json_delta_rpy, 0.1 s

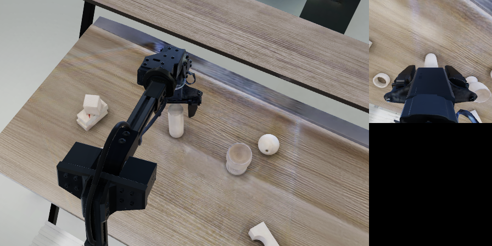R 365 77 89, 0 0 -100, 45 -89 0, 56. Camera -2 -134 810, 42 22 -88, 46 -89 0

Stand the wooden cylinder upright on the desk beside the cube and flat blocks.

{"arm": {"position": {"x": 0.1, "y": 0.1, "z": -2.8}}}
